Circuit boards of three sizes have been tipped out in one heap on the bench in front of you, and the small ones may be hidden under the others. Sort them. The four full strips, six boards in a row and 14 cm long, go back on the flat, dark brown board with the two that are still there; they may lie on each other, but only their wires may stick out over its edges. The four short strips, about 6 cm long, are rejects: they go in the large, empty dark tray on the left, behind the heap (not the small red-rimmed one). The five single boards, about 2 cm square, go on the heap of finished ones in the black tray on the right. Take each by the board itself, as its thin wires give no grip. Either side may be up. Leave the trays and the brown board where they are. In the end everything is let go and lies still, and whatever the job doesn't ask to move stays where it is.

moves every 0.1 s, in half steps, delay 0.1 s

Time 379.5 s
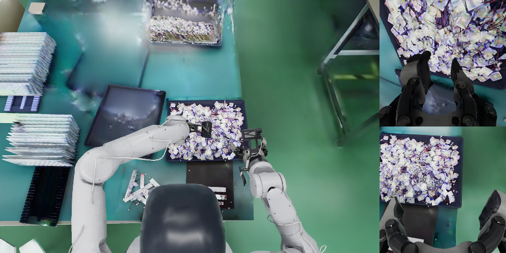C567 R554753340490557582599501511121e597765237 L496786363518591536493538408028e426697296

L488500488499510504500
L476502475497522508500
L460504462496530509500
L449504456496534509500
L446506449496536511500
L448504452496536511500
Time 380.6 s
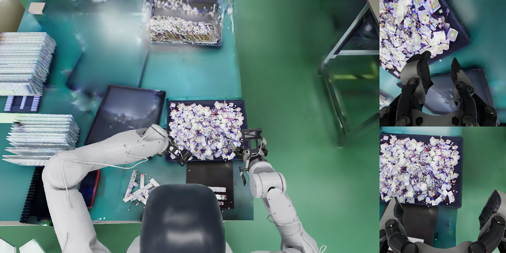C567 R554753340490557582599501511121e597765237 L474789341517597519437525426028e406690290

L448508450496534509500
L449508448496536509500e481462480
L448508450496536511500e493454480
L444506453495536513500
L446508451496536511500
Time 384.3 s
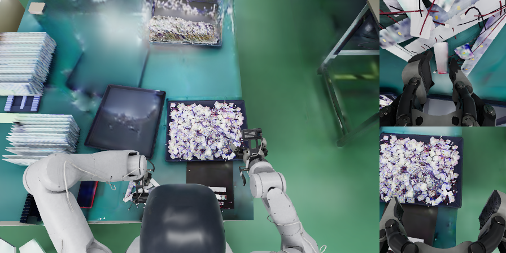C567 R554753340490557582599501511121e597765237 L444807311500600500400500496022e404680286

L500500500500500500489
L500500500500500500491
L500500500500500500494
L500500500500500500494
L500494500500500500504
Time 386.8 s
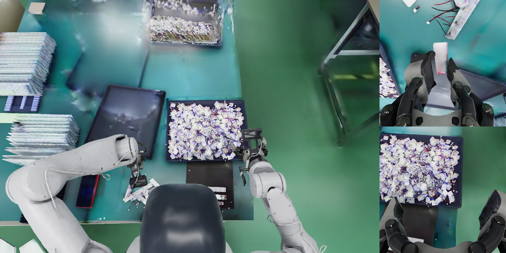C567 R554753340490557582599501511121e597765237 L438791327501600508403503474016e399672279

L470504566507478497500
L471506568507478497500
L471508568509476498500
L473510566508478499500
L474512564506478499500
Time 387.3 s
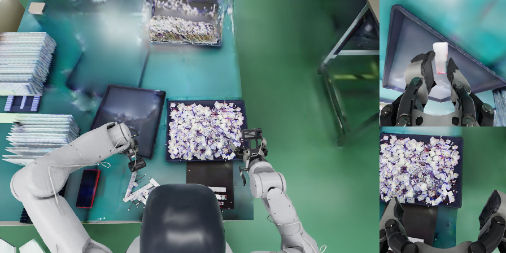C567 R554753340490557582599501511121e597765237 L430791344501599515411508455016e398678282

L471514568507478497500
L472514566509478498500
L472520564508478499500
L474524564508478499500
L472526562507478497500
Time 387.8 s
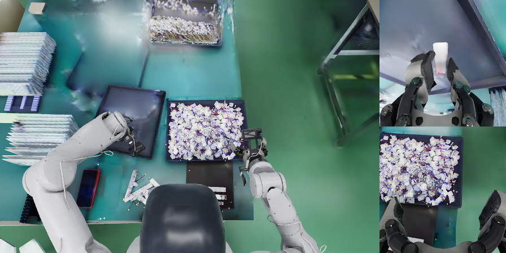C567 R554753340490557582599501511121e597765237 L423794361500598521422513439016e401686287

L475534558507478497500
L476544554506480499500
L486534532504488501500
L494528513
L498526510
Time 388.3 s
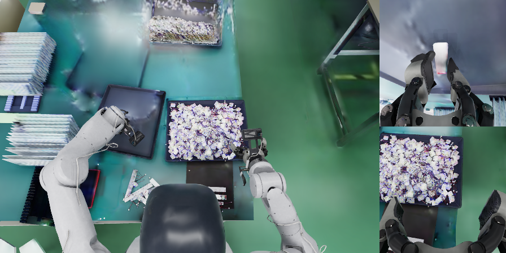C567 R554753340490557582599501511121e597765237 L417802372497597526433517428016e405697291

L499520504498500500515
L500510500500502500515
L500502500500502500511
hold
hold
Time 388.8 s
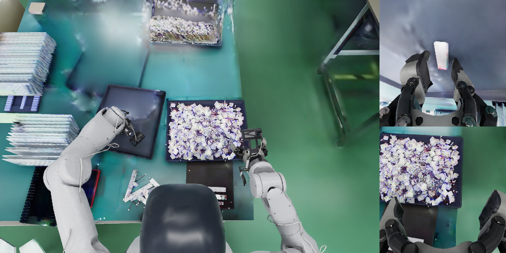C567 R554753340490557582599501511121e597765237 L417804373498597526433518428030e406699292

hold
hold
L498480502
L500458500
L509424483
L517408461
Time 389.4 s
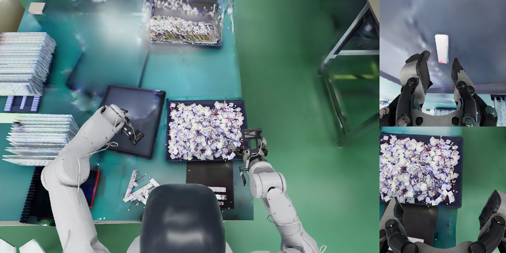C567 R554753340490557582599501511121e597765237 L417799372497597525432517428030e405696291

L515438474e484440477
L511476496e503476494
hold
hold
hold
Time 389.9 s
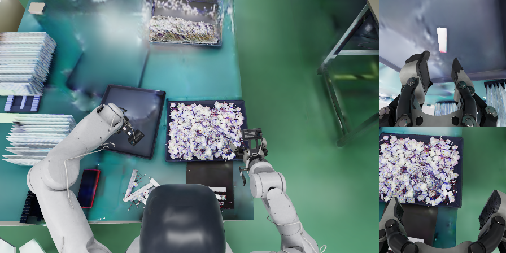C567 R554753340490557582599501511121e597765237 L419789368498597526432517428030e402686287

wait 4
L511502476498494500500
L519502451496486499500
L530502436494486497500
L532500435494488497500
L531500432492488497500e497470485
L530500434492488497500e502468488
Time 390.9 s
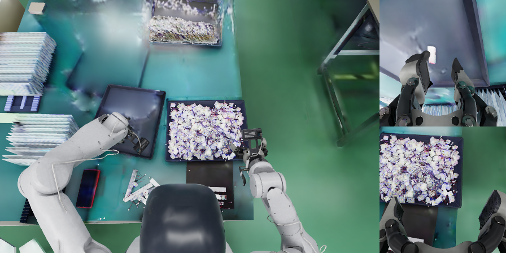C567 R554753340490557582599501511121e597765237 L426790353497598520443515419030e398682284

L524500435494488499500
L527504434494488497500
L527504434494486497500
L527504434494486499500e504478491
L527502434494488499500e506478491
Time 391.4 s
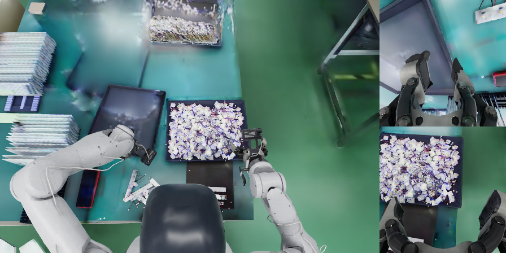C567 R554753340490557582599501511121e597765237 L432791337497599515453512413030e397677281

L527504434494488499500
L527504434494488499500
L527506432494488499500
L527506432494488499500
L527506432492488499500
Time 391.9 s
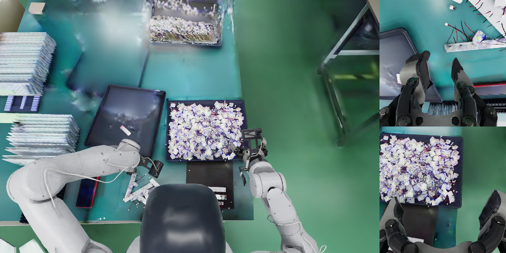C567 R554753340490557582599501511121e597765237 L439793320497600509464508407030e398673279

L527506434494488497500e490506498
L525508440494490497500e490510500
L524512446494490497500
L520510457496492499500
L515508464496494499500
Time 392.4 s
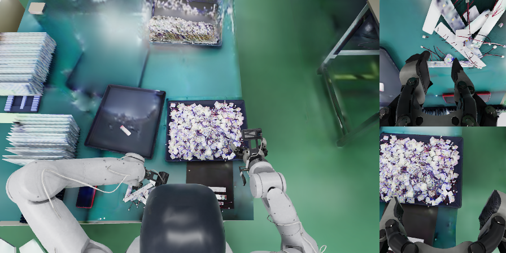C567 R554753340490557582599501511121e597765237 L445794305498600504475504403030e398673279

L511506472496496499500
L508506477
L507508483498496500500
L507508485e493514505
L505508487496496499500
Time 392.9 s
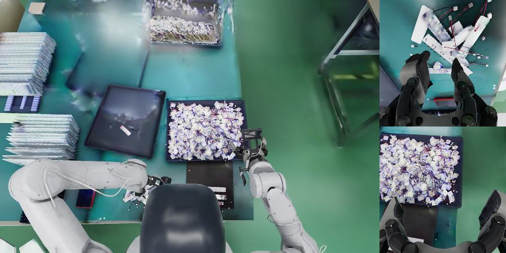C567 R554753340490557582599501511121e597765237 L448796299499600502479502402030e399674280

L506508487
L504508491498496500500
L504508491498496500500
L503506492
L501502496
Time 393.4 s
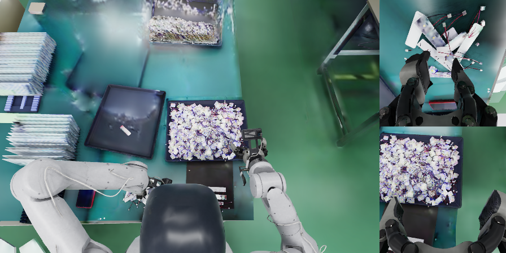C567 R554753340490557582599501511121e597765237 L449798297500600500482500402030e398676281

hold
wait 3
L500514500
L498528498
L496530497
L496526497
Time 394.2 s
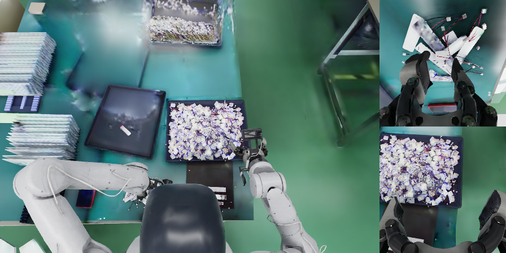C567 R554753340490557582599501511121e597765237 L449801296500600500482500402030e399678282

L498520500
L498516500
L500512502
L500508502
L500504500
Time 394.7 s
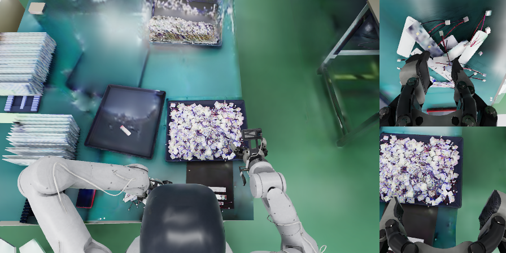C567 R554753340490557582599501511121e597765237 L449805296499600500482500402030e399681284

L500504500
L500502500500498500494
L500502500500498500494
L498502502500500500488
L498502502500500500488
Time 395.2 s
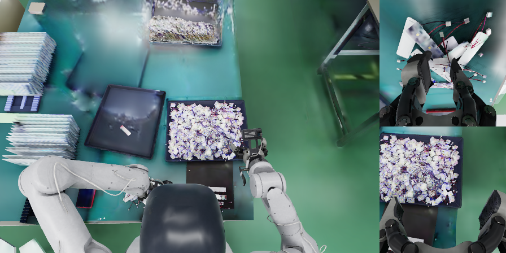C567 R554753340490557582599501511121e597765237 L449805296500600500483500402024e400681284

L500500500500500500488
L500500500500500500489
L500500500500500500494
L500500500500500500494
L500494500500500500494
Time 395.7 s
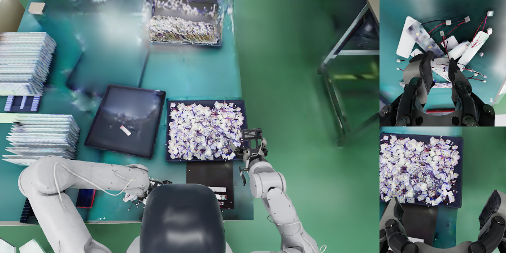C567 R554753340490557582599501511121e597765237 L449805296499600500483500402020e399681284

L500486500500500500504
L500468502
L500456502
L501446504e473478473
L501440504e471478470
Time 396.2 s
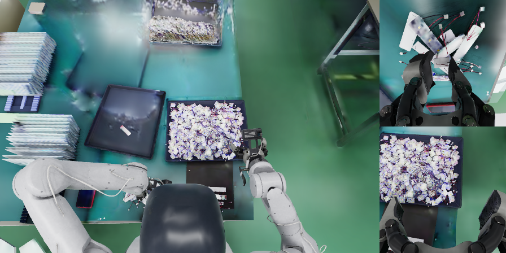C567 R554753340490557582599501511121e597765237 L448799296499600499483499402020e398678282

L505462505
L503486505
hold
hold
hold
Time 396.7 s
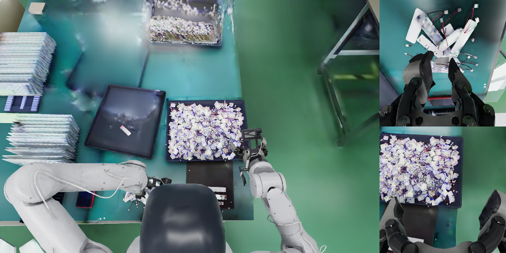C567 R554753340490557582599501511121e597765237 L448793296500600500483500402020e395675278

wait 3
L510486520504500499500
L521474539509498496500
L532476559511498494500
L535486563511498496500
L537490566509498496500
L537496562509498496500e516520521
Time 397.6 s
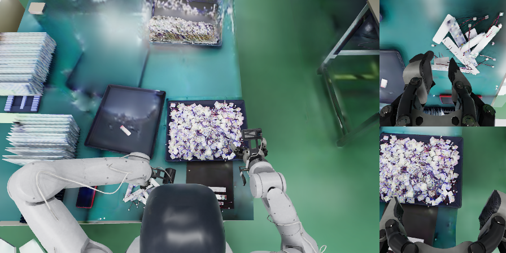C567 R554753340490557582599501511121e597765237 L454788308502600508484508402020e398674280

L537498564509498496500e514524521
L535500561509500496500
L535502563509500496500
L537504564509498496500
L537504564509498496500
